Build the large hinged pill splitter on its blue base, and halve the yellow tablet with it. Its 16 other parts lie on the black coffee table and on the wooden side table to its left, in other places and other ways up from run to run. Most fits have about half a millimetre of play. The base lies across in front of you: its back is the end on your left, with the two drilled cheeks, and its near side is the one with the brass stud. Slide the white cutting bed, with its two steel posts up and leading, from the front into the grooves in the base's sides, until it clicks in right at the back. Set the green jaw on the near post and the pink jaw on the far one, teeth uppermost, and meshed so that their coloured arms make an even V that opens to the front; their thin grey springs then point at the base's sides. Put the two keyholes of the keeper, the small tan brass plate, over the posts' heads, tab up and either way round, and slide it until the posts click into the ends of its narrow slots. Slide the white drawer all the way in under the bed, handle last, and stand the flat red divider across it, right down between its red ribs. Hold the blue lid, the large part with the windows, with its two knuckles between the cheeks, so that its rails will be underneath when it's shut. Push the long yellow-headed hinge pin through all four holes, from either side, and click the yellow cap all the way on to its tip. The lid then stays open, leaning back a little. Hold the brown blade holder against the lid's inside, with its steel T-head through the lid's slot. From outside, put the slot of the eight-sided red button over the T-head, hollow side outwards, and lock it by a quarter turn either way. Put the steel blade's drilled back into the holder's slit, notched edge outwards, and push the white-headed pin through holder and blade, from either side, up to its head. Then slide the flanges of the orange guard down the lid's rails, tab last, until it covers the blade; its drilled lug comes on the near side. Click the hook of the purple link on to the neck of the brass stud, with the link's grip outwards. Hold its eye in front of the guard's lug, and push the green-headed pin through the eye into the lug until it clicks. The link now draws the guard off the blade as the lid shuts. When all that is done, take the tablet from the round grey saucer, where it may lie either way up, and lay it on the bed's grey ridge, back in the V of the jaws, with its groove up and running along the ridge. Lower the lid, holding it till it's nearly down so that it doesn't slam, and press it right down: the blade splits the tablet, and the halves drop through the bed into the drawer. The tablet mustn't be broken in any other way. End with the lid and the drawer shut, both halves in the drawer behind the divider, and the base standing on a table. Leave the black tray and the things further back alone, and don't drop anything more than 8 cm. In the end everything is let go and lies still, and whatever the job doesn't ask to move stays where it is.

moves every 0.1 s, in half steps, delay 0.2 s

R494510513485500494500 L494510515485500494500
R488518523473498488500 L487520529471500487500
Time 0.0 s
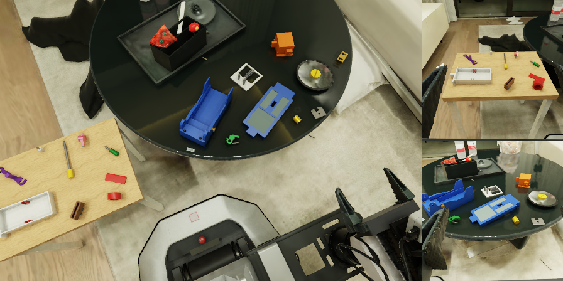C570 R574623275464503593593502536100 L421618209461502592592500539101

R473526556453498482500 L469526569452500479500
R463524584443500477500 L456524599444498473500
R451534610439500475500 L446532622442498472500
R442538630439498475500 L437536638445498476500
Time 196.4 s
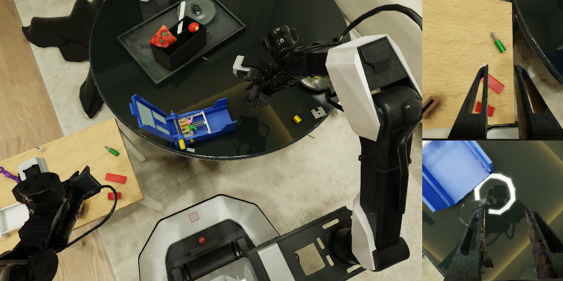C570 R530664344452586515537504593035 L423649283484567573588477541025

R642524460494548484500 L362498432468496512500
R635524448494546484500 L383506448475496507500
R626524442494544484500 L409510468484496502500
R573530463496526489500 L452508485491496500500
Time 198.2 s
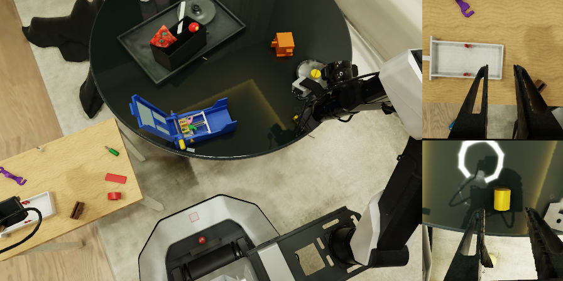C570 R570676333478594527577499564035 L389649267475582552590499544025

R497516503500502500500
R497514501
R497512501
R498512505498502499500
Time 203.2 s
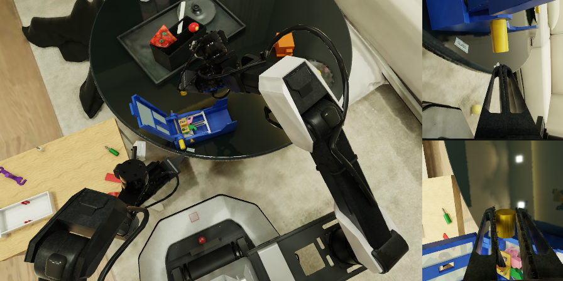C570 R478662347430569517571566526017 L485672302562537569547412505000

R485532480 L501494503
R502510490 L501494503
R502492501 L502496501
R500484504 L500498500
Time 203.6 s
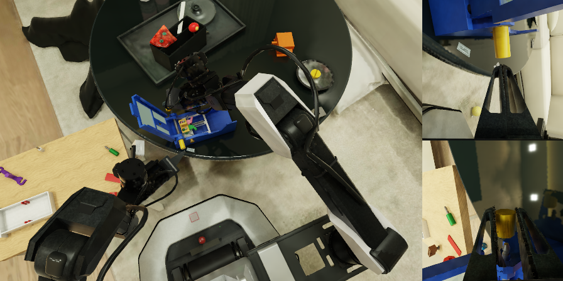C570 R468673340427567511568570522017 L484671303562537569547412504000

R500486504
R500488504
R500488504
R498490504
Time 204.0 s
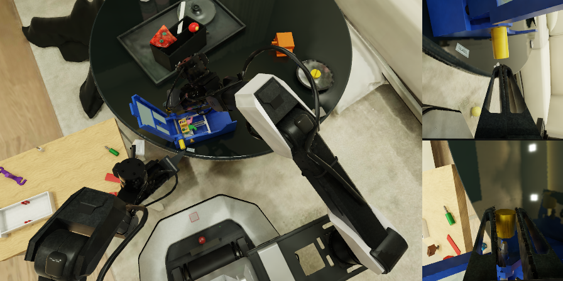C570 R468673340427567511568570522017 L484671303562536569547412504000

R499494502
hold
hold
hold
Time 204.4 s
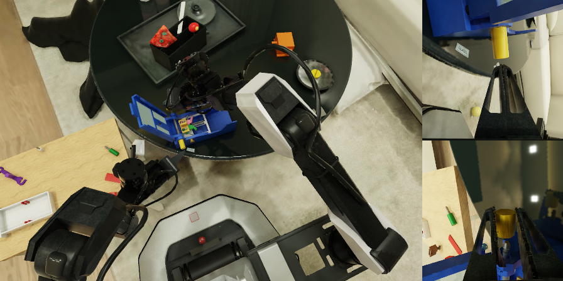C570 R468672340426567512567570523017 L484671303562536569547412504000

hold
R506498501 L499498502
R511496500498498499490 L498498504
R514496502 L498498505
R512496503498498499490 L498496505
R506498501 L497496507502502501500
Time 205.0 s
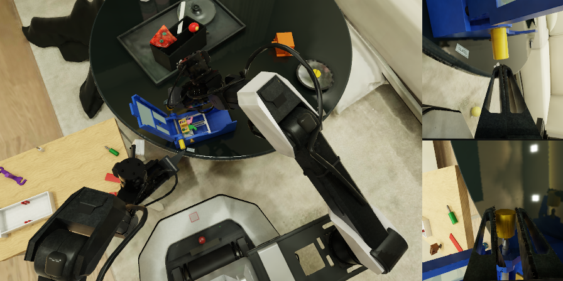C570 R469671341426566511567571522017 L484671303562536569547412504000

L496496509
L497496507
L498500504
hold
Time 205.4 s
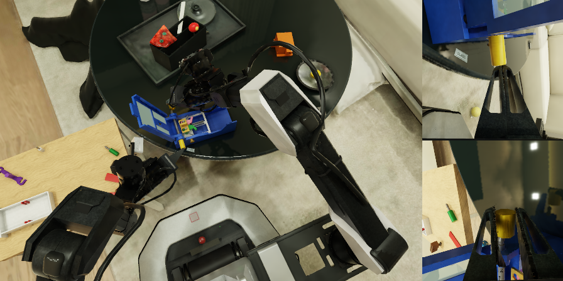C570 R471671341426567510567571522017 L484670304563536569546412503000

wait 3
R496500498498500504490
R493496497497500507490
R496500498498500505490
R501504498
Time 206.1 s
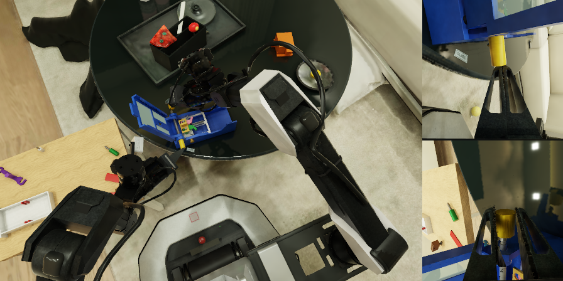C570 R470670341424565509565573522017 L484670304563536569547412503000

R501504498
R503504499
R503504499
hold
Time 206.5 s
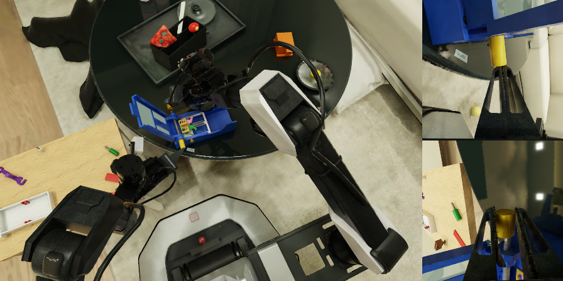C570 R470670340424564509564573522017 L484670304563536569547412503000

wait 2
R497504497502500496490
R494508493503498493490
R492506492505498493490
R493502490
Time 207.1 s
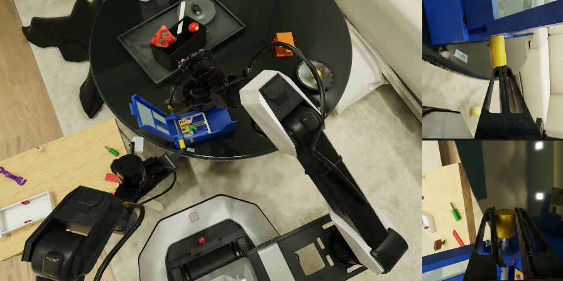C570 R470671340425565509565573522017 L484670304563536569547412503000

R496502489501500498490
R500504491
R500500491
R501500487
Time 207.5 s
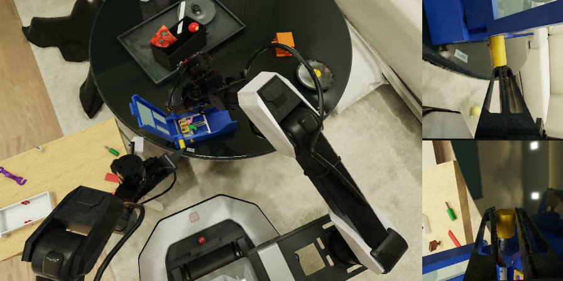C570 R470672339426567510567571523017 L484670304563536569547412503000

R503498484
R501498487
R500500491
R498500495
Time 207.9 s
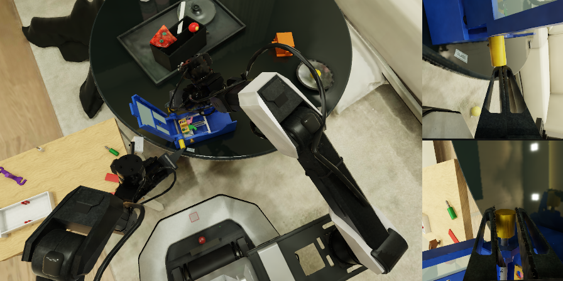C570 R470671338426566510567571523017 L484670304563536569547412503000

R498502495
R497500497
R497502497
R497500497
R497500497
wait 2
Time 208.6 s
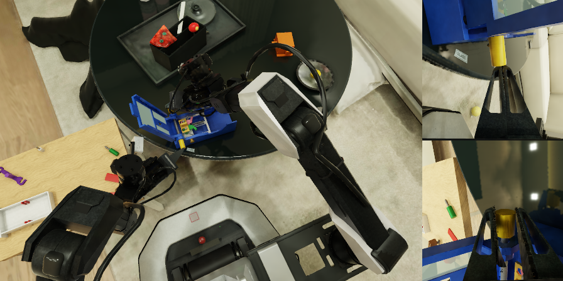C570 R470671337426567511567570523017 L484670304563536569547412503000

hold
R500502491 L497494503
R500506485 L495490507
R502510477 L491488509
R501512472 L488486512
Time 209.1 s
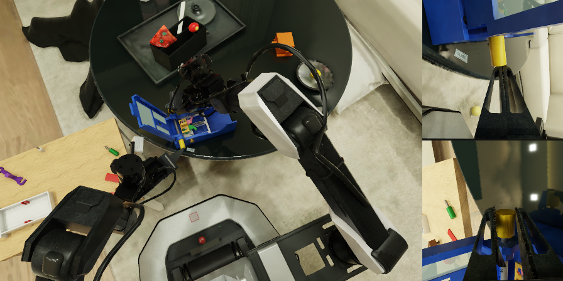C570 R471671337426567512567570523017 L484670304564536568547412503000

R499512467 L486484516504496500500
R499514467496496498490 L483482519506496501500
R499514467493494497490 L484482517506496501500
R499514467491494496490 L486482518506494501500
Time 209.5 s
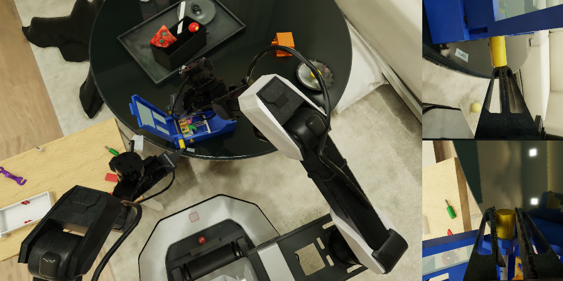C570 R471671336426565515567570524017 L484670304565537566547412504000

R500514476491494496490 L491488511506494501500
R501512483491492496490 L495492507504494500500
R501510487490492498490 L499496502504494500500
R503508493492494499490 L503498499504496500500
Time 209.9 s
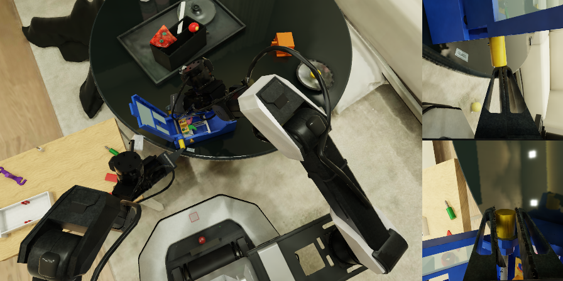C570 R471671336426566515567570524017 L484670304565537566547412504000

R503506497495496498490 L506500496
R504506500495496498490 L510504493
R504504502 L510504491
R503502503 L513506490
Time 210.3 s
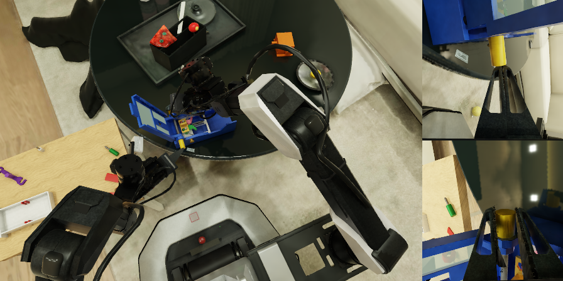C570 R471671336426567511567570523017 L484670304563536569547412503000

R505504502 L510504491
R505504502 L508504492
R504504502 L505504493
R504504502 L507504494
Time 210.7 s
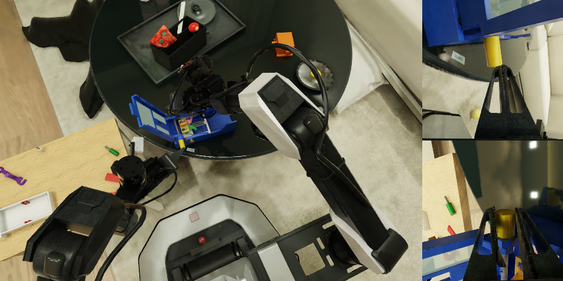C570 R471671336427567510567570523017 L484670305563534570547412502000

R505504502 L507504494
R504504502 L508504492
R503502503 L505504493
R504502502 L504502495
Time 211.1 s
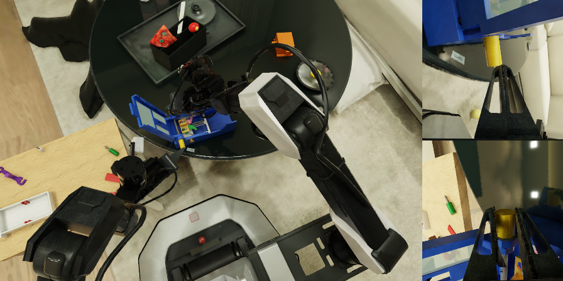C570 R471671336426567509567571523017 L484670304563534570547412502000

R504504502
hold
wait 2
R500502500500500500514 L503492484
R500500500500500500508 L504484467
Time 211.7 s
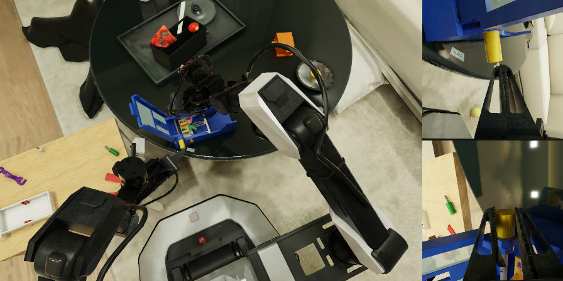C570 R471671336426567509567570523017 L485670304563535570547412502000

L503488473
R508484501 L503484493
R517474501 L499492502
R522472501 L501494503
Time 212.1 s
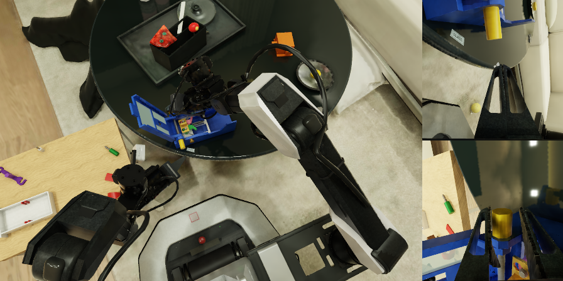C570 R471672335427568508567570523025 L485670299563536569547412503000

R515474505 L501494503
R512478503 L499494502
R511482500 L499494502
R513482499 L499496502
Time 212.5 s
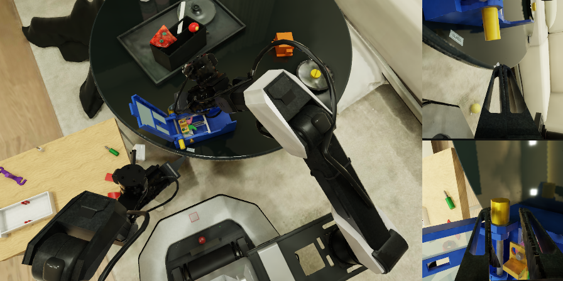C570 R474670335427568508568570523024 L485669299563536569547412503000

R513482501
R512482503
R510482502
R507486503
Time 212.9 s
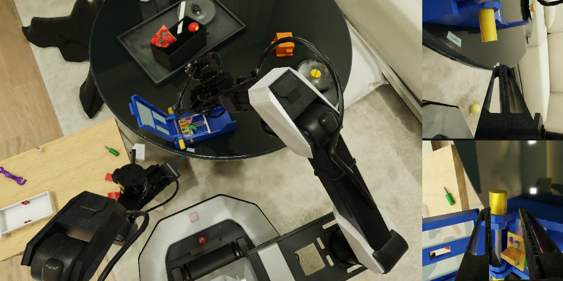C570 R477668334427568508568570522024 L485669299563535569547412502000

R503488503
R499492502
R498492504
R498492504
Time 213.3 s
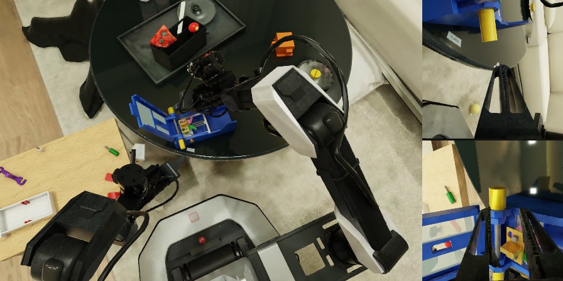C570 R478667334427568508568570522024 L485669299563535569547412502000

R498492504
R498492504
R499496502
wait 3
R526492511509502495500 L476488500488490501521
R549484522516504489500 L453474501479480502521
R595468531526508481500 L417456494470462504514
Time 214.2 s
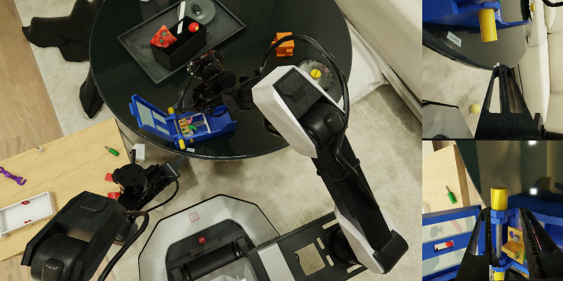C570 R478666334427568509568570524024 L485669299562537569547412505003

R628456533536510474500 L392454483462450507500
R645448523535510472500 L382462465457446509500
R647448515533508469500 L383470459458446510500
R649454500531508465500 L383482448459446513500
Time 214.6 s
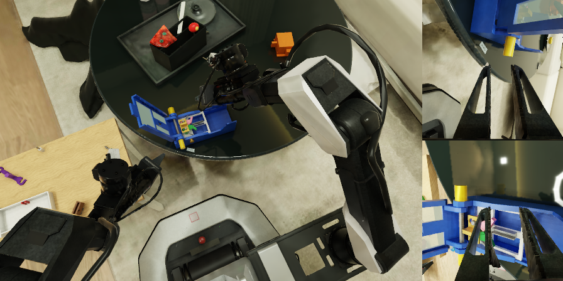C570 R498661340439575525578552533024 L468664296540557572544419539020

R650458488529508465500 L384488442459446513500
R649464474525508463500 L385492438460446515500
R648466467523508462500 L388494437461448518500
R617474464516506470500 L389500435462448521500
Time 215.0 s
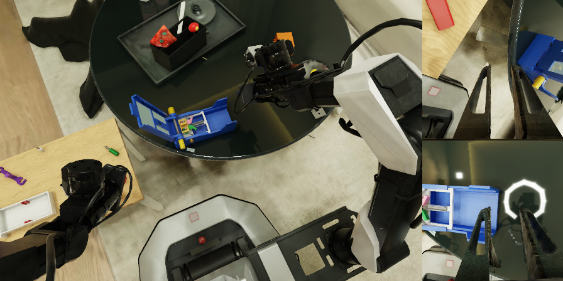C570 R527654341460580545589522539024 L444662285506580559527442577020

R586482468510504478500 L389506435461446524500
R543490482505502489500 L391510441460448526500
R515498491 L393510446461450529500
R503502497 L390524451458450532500
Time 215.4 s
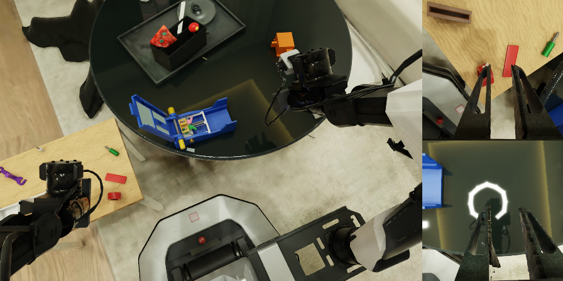C570 R548649335477581555593501538024 L421662271473591531501468595020

R503504497 L392532458457452533500
R503504497 L397552470460460530500
R503504499 L402566479463466529500
L435558484477480518500
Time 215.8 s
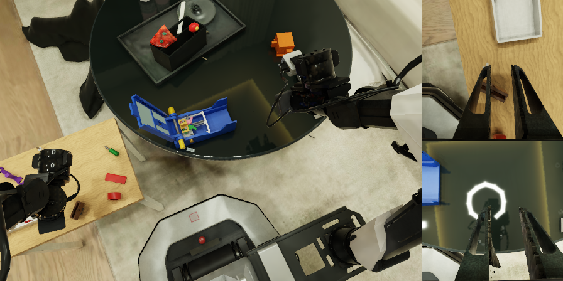C570 R549648335478581555593500537024 L399665262447584492472491596020

L465548489489494504500
L485520494
L495506498
hold
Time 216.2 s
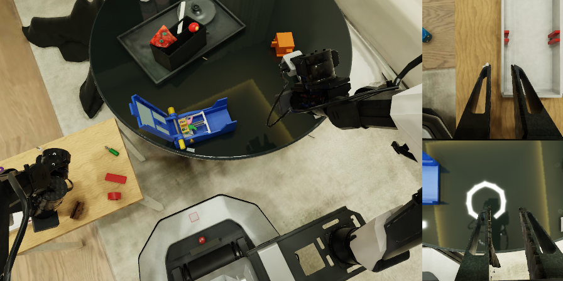C570 R549649335478581555593500537024 L388675259441576474461501592020

hold
hold
L493512497
L485520494502500501500
L484522493
